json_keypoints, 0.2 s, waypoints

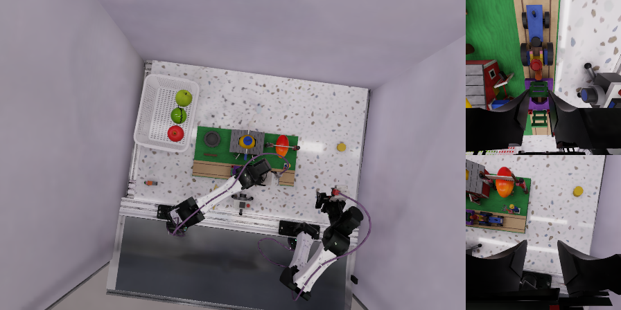R 207 -337 236, 74 12 -66, 15 -99 -1, 56. L 245 -30 89, 1 -33 -94, -100 -2 0, 35. Camera 274 52 1429, 4 1 -100, 13 -99 -1
{"right": {"points": [118.1, -351.3, 315.3, 201.4, -299.3, 236.5, 212.9, -374.2, 235.7]}, "left": {"points": [243.6, 9.5, 202.7, 216.9, -30.2, 89.3, 272.2, -29.3, 89.5]}}

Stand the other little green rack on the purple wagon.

{"right": {"points": [118.1, -351.4, 315.3, 201.4, -299.4, 236.5, 212.9, -374.3, 235.7]}, "left": {"points": [243.6, 9.5, 202.7, 205.6, -30.4, 89.2, 283.6, -29.2, 89.5]}}
